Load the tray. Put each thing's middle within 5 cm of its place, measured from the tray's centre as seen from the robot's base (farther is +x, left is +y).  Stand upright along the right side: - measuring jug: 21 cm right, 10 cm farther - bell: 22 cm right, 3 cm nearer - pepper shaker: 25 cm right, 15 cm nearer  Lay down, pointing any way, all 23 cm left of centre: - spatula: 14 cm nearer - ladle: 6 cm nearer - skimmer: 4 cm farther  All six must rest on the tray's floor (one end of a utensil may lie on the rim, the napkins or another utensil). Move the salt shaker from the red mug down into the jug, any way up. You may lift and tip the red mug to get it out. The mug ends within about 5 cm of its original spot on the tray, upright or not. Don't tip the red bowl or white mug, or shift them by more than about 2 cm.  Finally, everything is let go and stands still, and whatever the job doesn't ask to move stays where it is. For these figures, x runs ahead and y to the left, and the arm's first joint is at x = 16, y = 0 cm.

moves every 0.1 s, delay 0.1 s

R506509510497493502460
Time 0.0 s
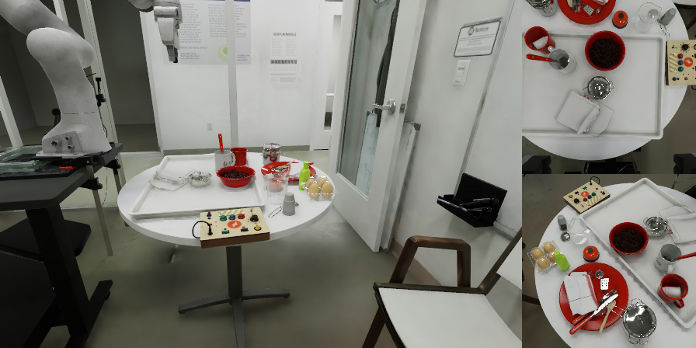C520 R426489496502600499518499402079e312406477

R511518520494486504460
R516524526493484505471
R516522523494484504492
R515520521494484504506
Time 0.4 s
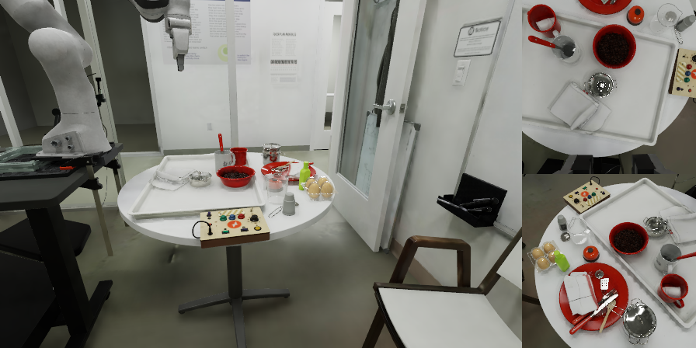C520 R430497504497600491538493408027e324402479

R515521523493484504500
R516522524493485504500
R515521522494485504500
R514521522494484504500
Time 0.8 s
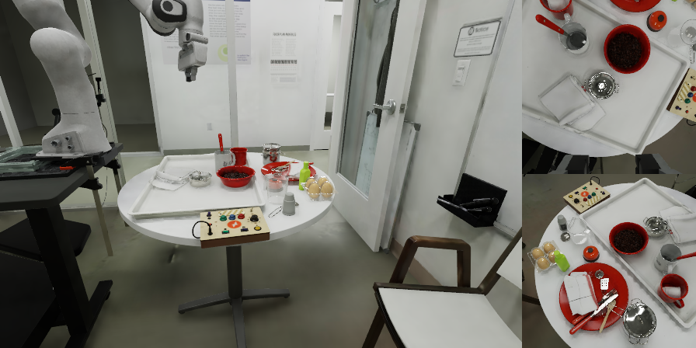C520 R435506513494598481559488420029e340400484

R515521523493484504500
R516522524493484504500
R516522523493484505500
R515521522493485505500
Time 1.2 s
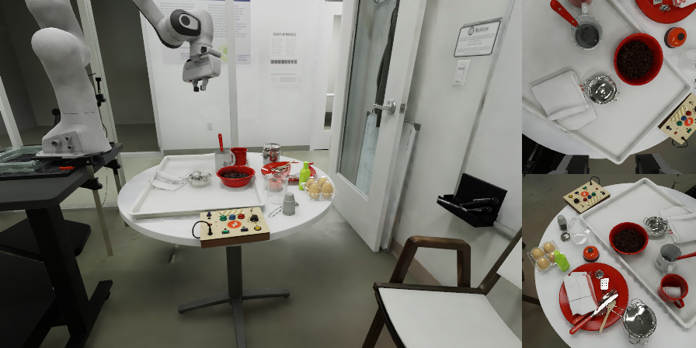C520 R441516523494595470578486439029e356401490

R515520523493485504500
R515521524493484504500
R514522523493484504500
R515522522493484504500
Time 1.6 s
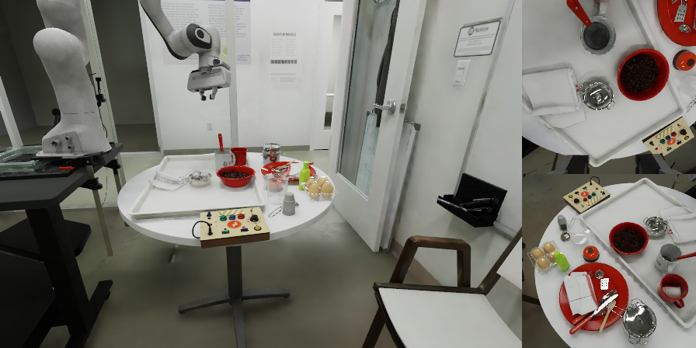C520 R447525533496591459591486461029e371406497

R515521523493484504500
R515521523493485505500
R516521524493485505500
R516521523494484504500
